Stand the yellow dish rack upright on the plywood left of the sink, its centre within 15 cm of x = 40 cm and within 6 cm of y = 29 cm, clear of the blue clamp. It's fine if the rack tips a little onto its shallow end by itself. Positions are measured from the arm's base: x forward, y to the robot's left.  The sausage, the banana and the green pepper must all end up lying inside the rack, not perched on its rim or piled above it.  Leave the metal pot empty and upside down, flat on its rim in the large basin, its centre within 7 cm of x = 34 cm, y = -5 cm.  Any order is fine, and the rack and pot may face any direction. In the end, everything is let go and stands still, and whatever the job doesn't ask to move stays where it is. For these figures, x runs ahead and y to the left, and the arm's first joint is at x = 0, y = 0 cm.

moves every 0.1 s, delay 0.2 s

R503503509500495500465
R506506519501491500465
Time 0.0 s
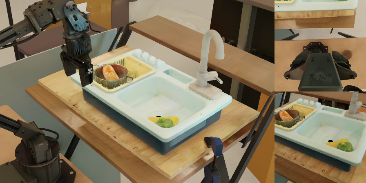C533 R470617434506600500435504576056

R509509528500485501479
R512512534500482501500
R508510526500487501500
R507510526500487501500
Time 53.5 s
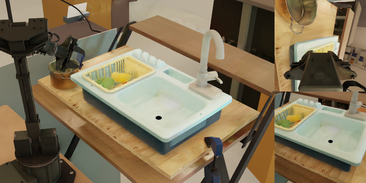C533 R459640500556558560464582455035

R476510495515495489500
R480516496514496488500
R485527498513497487500
R490530501512498487500
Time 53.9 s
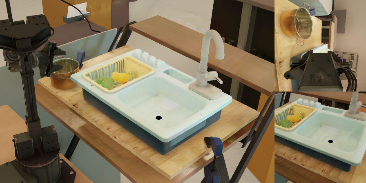C533 R448640499556533576477594477035

R495524500505499490500
R499520500504500492500
R500516501507501493500
R500517501505501493500
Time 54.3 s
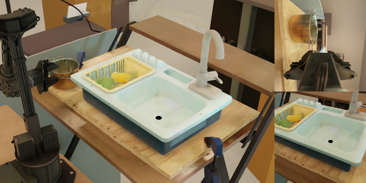C533 R444650499557513581490599491035

R500513501505500494500
R500510501504500495500
R499504501503500497500
R501501503
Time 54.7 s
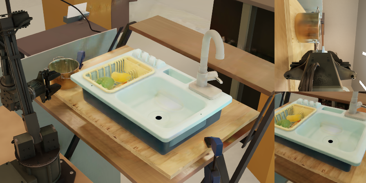C533 R444656499558504581498600497035

R503500504
R505501504
R506501504
R506501504
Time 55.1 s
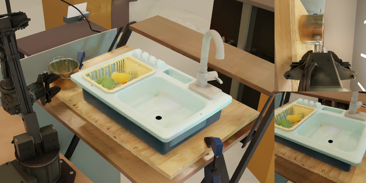C533 R444658500557503582499600497035

R504499503
R503497502
R502496501
R502496501
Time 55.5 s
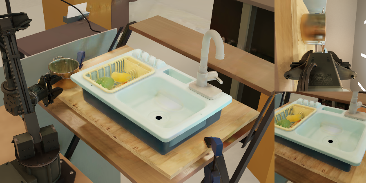C533 R445660501557503582499600497035

R502496501
R502496501
R501497501
hold
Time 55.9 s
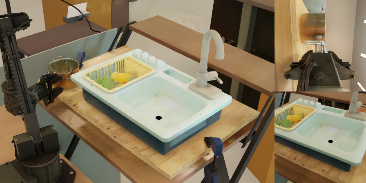C533 R445659501557502582500600498035

hold
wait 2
R504499504
R507498507
R511500513
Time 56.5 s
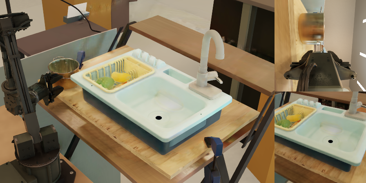C533 R446659501557501582500600499035

R514502516
R512502512
R508504506497501500500
R503505504496500499500
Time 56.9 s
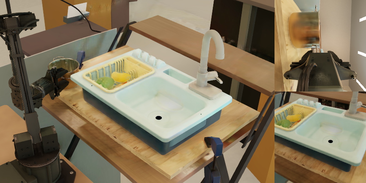C533 R450657506558497582500600504035

R501505503
R500505502498500500465
R499505501497499500465
R499504500497499500480
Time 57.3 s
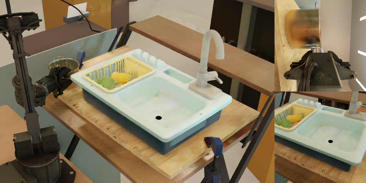C533 R451657508559497581500600503027

R499503500
R500503500
R499502500
R500495499
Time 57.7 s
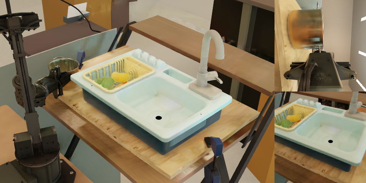C533 R451658508558498581500600502004

R501488498
R501479497
R502468497
R502472497503501501497
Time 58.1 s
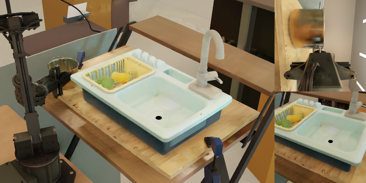C533 R451657508558501582501600498004

R503480497503502501497
R502491497
R502495497
R502498497
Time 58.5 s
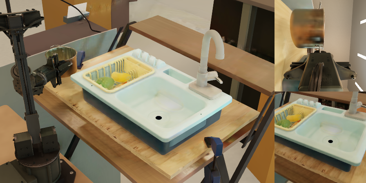C533 R450648509557499582502600500004

R503498497
R502499497
R502499497
R501498498
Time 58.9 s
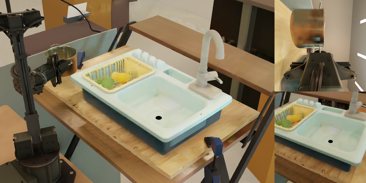C533 R451647509557499582502600501004

hold
hold
hold
hold
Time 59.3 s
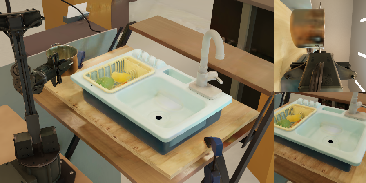C533 R451647508558499582501600501004

R505492500495499500497
R508484500490498499497
R513470499488498500497
R517463498486498500497
R519459498486498500497
R520458499486498500497
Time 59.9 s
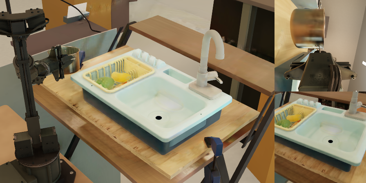C533 R454642508555515582504598480003

R520461500487498501497
R520462499488499501497
R521469498487499501497
R522471498487499501497
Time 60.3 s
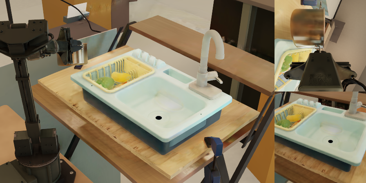C533 R461631505553537576508587452003

R524476497486499500497
R524478496485499499497
R526480494485500499497
R527483492484500499497
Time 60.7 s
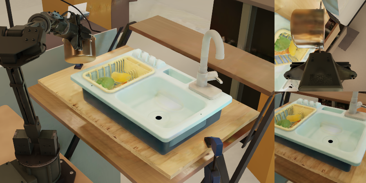C533 R468623504549556567511572431003

R528486492483500499497
R527489493483500499497
R527492493482500499497
R528495493482500499497
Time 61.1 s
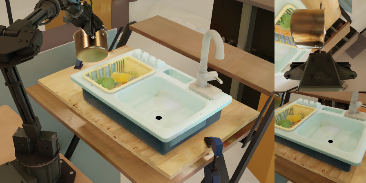C533 R478615500548569553515553417003

R528497492482499499497
R528498491481499499497
R527500491481499499497
R527502492481499499497
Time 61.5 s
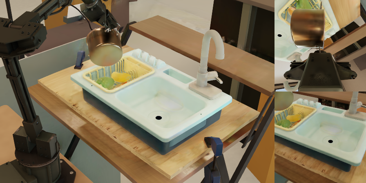C533 R488613496549580534519528406003

R526505491481499499497
R527506490480499499497
R527508490480499498497
R528510490480499498497
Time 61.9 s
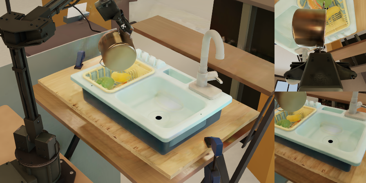C533 R496614492548586514523503403003

R526512489480499498497
R525512489480499498497
R524515489479498498497
R523516489479498498497
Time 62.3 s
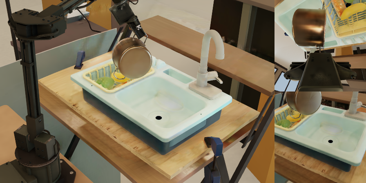C533 R506617488550586492526476406003

R522519488479499498497
R521521489479499498497
R520523489479498499497
R518526488478498499497
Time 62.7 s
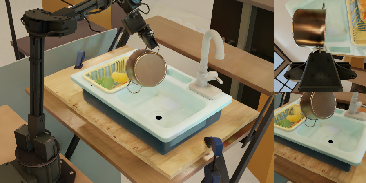C533 R514623484554580472528451417003

R517529488478498499497
R516533488478498499497
R515536489479498500497
R514537491481498500497
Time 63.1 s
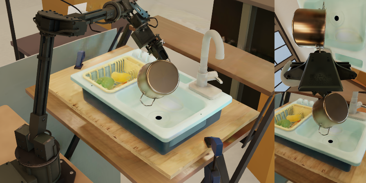C533 R521632480557568454529431433003

R511530494485498499497
R508528494487498499497
R507525495489498499497
R507523496491499499497
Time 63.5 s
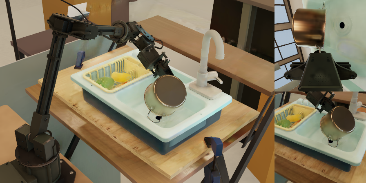C533 R525644477558556441530418452003

R507520497492499499497
R506516497493499499497
R504511498496499499497
R504509498496499499497
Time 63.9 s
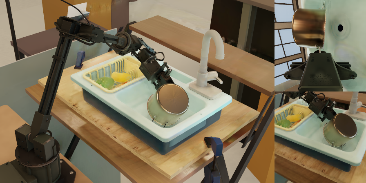C533 R526651476559549436530413461003

R505509498496499499497
R505510498496499499497
R504511499496499500497
R504511498496499500497
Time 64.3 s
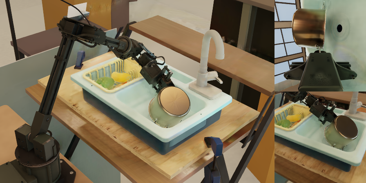C533 R527653475560546435530411465003

R503508498498500500540
R503505499499500500540
R503504499500500499540
R502503500500500499520
